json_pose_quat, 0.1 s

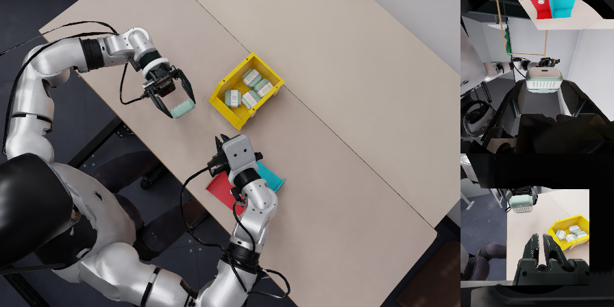R 306 -62 182, 17 90 -40, 97 -23 -11, 8. L 288 47 191, -13 -99 -7, 99 -12 -3, 53. Camera 232 -182 838, 10 13 -99, 75 -66 -1
{"right": {"position": [0.306, -0.062, 0.182], "rotation": [0.373, -0.674, -0.496, -0.401], "gripper": 0.008}, "left": {"position": [0.288, 0.047, 0.191], "rotation": [0.443, 0.542, 0.492, -0.517], "gripper": 0.053}}

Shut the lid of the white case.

{"right": {"position": [0.308, -0.068, 0.178], "rotation": [0.392, -0.658, -0.480, -0.427], "gripper": 0.007}, "left": {"position": [0.288, 0.046, 0.191], "gripper": 0.012}}
